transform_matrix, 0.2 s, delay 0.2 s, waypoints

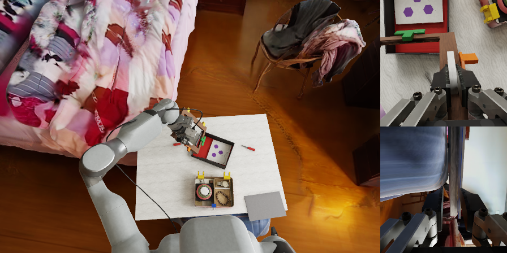R 107 -375 15, 100 0 -1, 1 -1 100, 22. L 529 36 221, -9 -24 -97, -92 38 -1, 8. Camera 49 49 1391, 44 -2 -90, -6 -100 -1
right matrix: -0.005 0.005 1.000 0.107 1.000 -0.007 0.005 -0.375 0.007 1.000 -0.005 0.015; gripper: 0.022
left matrix: -0.372 -0.924 -0.090 0.529 -0.892 0.382 -0.243 0.036 0.259 -0.010 -0.966 0.221; gripper: 0.008

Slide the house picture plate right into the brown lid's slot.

right matrix: -0.092 -0.003 0.996 0.115 0.996 0.000 0.092 -0.395 0.000 1.000 0.003 0.025
left matrix: -0.374 -0.923 -0.095 0.530 -0.890 0.386 -0.242 0.037 0.260 -0.006 -0.966 0.222; gripper: 0.000
